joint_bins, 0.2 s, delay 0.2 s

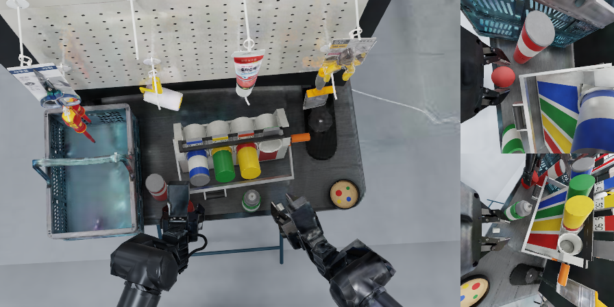R joints -20 -35 50 -88 -45 25 -12, 502 -127 73, 68 36 -64, 47 -88 0, 32. L joints -17 7 -22 -80 39 56 31, 504 110 40, 52 -4 -85, -6 -100 1, 57. Camera 280 4 1603, 22 -1 -97, -4 -100 0

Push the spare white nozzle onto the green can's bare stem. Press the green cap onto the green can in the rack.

128 128 128 128 128 128 128 76 128 133 126 116 148 135 144 138
